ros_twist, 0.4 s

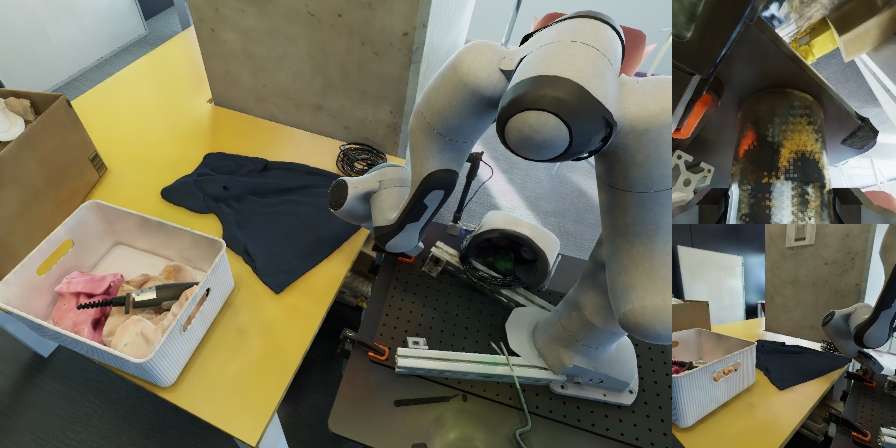R 386 -185 47, -49 -50 -71, 71 -71 1, 53. Camera 312 503 841, 24 -60 -76, -93 -37 0

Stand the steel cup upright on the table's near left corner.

twist: {linear: {x: 0.038, y: 0.041, z: 0.152}, angular: {x: 0.26, y: -0.10, z: 0.13}}
gripper: {position: 0.049}
